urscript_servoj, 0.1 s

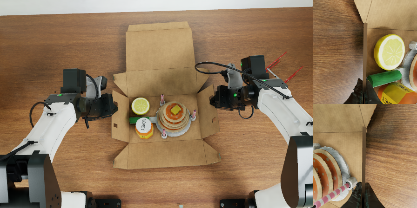R joints 3 95 57 -35 -29 9, 334 -147 74, 22 50 -84, 4 -86 -50, 2. L joints 0 89 51 -33 27 -10, 315 178 71, 28 -46 -84, 5 -87 49, 2. Camera 17 12 867, 36 3 -93, 0 -100 -3
servoj([0.0537, 1.6619, 0.9982, -0.6070, -0.5100, 0.1540]) # right
rq_move(248) # right
servoj([0.0068, 1.5601, 0.8825, -0.5826, 0.4760, -0.1809]) # left
rq_move(248) # left

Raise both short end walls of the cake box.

servoj([0.2091, 1.6304, 1.0836, -0.6685, -0.2343, 0.2503]) # right
rq_move(255) # right
servoj([-0.1645, 1.5591, 0.9767, -0.6608, 0.2019, -0.2968]) # left
rq_move(255) # left
